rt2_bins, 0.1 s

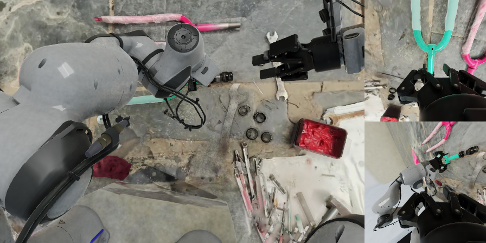R 513 -243 340, -22 88 -43, -27 -48 -84, 56. L 529 -61 79, 0 0 -100, 97 25 0, 62. Camera 325 -149 993, 5 10 -99, 17 -98 -9

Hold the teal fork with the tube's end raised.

0 128 128 128 128 128 128 94 127 128 122 128 128 128 77
